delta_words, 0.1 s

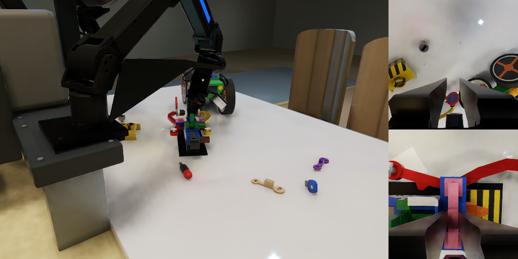R -16 303 864, -29 96 -3, -11 0 99, 11. L -306 159 1044, 33 91 26, 33 -37 87, 18. Camera 383, 0 37 93, 100 0 0

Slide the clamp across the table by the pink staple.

R right 23 up 1 away 6 tipaway 1 ccw 2 tipright 1 close 11 L right 0 close 1
